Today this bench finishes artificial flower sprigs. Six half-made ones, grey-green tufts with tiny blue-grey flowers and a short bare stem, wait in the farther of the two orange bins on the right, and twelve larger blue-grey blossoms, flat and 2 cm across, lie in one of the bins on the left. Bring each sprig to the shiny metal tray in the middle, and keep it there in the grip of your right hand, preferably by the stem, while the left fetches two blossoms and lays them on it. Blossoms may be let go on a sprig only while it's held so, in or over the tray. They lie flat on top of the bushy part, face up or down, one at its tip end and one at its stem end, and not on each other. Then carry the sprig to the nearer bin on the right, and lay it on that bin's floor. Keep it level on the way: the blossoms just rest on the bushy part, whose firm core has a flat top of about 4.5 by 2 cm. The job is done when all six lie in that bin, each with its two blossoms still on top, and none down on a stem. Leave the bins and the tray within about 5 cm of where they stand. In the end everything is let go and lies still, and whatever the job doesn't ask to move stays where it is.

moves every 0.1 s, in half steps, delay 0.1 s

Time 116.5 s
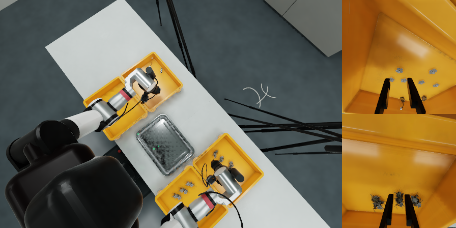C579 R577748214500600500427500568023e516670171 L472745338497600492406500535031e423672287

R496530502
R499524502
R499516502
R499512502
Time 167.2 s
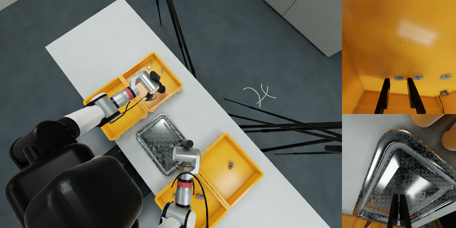C579 R511745243500600500465500406003e511673174 L483753347504600507414500551031e427667292

L503508497500500500482
L503502497500500500482
L501502496500500500489
L501502496500500500495
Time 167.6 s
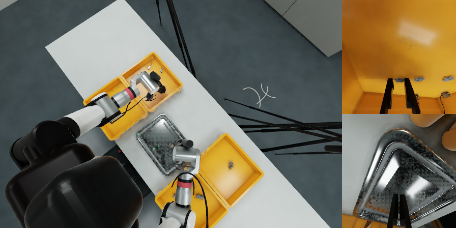C579 R511745243500600500465500406003e511673174 L483753347504600508414500551018e428667292

L498504496500500500495
L498504496500500500495
L498484499500500500505
L498466499
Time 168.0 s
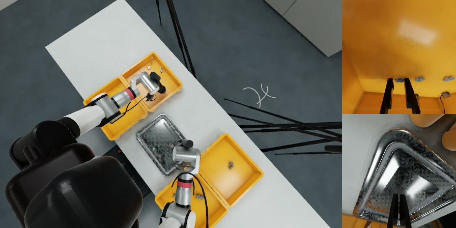C579 R511745243500600500465500406003e511673174 L483752346504600507414500551018e426667291

L499432494
L500408487
L505404465501518498500
L508408447500534500500
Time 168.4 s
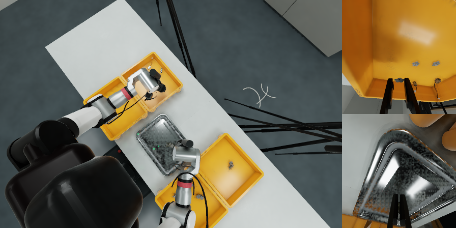C579 R511745243500600500465500406003e511673174 L484736342505600507417500555018e421670291

L504448464500522500500
L501484493503506500500
L494502501
hold
